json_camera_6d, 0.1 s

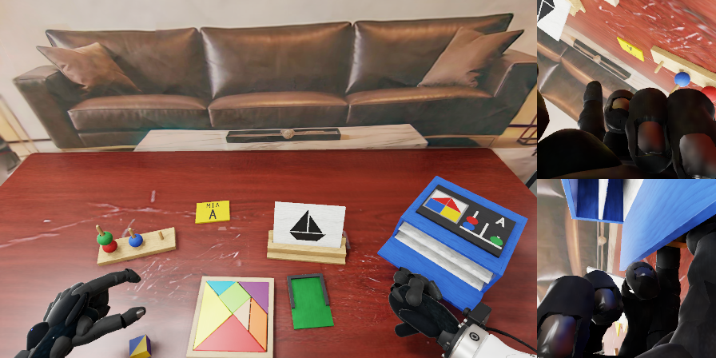R 305 222 608, 48 -4 88, 70 62 -35, 7, tips -42 -145 166, -20 -158 155, -30 -151 102, -14 -149 95, -3 -130 70. L -223 204 496, 87 -5 49, -42 -60 69, 49, tips -39 126 204, -19 178 195, -1 133 118, 2 131 100, 14 126 83. Camera 616, 0 -73 -68
{"right": {"position": [0.305, 0.222, 0.608], "rotation": [0.531, -0.781, -0.329, 0.697, 0.623, -0.355], "gripper": 0.007, "thumb": [-0.042, -0.145, 0.166], "index": [-0.020, -0.158, 0.155], "middle": [-0.030, -0.151, 0.102], "ring": [-0.014, -0.149, 0.095], "little": [-0.003, -0.130, 0.070]}, "left": {"position": [-0.223, 0.204, 0.496], "rotation": [-0.257, 0.801, 0.540, -0.418, -0.596, 0.685], "gripper": 0.049, "thumb": [-0.039, 0.126, 0.204], "index": [-0.019, 0.178, 0.195], "middle": [-0.001, 0.133, 0.118], "ring": [0.002, 0.131, 0.100], "little": [0.014, 0.126, 0.083]}}

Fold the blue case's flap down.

{"right": {"position": [0.308, 0.228, 0.614], "rotation": [0.526, -0.782, -0.334, 0.693, 0.622, -0.364], "gripper": 0.002, "thumb": [-0.042, -0.145, 0.166], "index": [-0.021, -0.159, 0.155], "middle": [-0.030, -0.151, 0.102], "ring": [-0.014, -0.149, 0.095], "little": [-0.003, -0.130, 0.070]}, "left": {"position": [-0.223, 0.204, 0.496], "rotation": [-0.257, 0.801, 0.541, -0.418, -0.597, 0.685], "gripper": 0.051, "thumb": [-0.039, 0.126, 0.204], "index": [-0.019, 0.177, 0.195], "middle": [-0.001, 0.133, 0.118], "ring": [0.002, 0.131, 0.100], "little": [0.014, 0.126, 0.084]}}
